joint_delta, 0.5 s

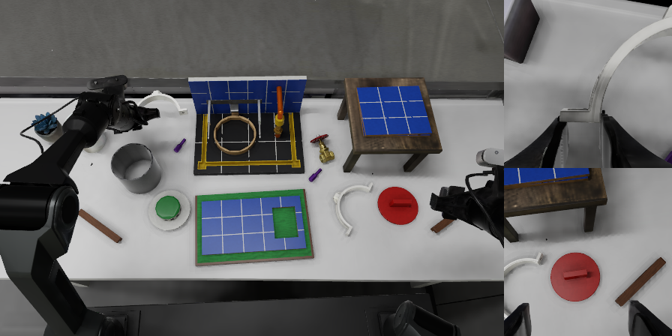R joints -31 47 -54 14 66 -21, 204 -359 281, 59 -10 -80, -17 -99 0, 57. L joints -5 115 -82 5 35 -14, 480 292 98, 43 6 -90, 14 -99 0, 21. Camera 3 5 849, 42 -1 -91, -2 -100 0

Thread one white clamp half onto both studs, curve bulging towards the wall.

R500500500500500500501 L414371581431566529479
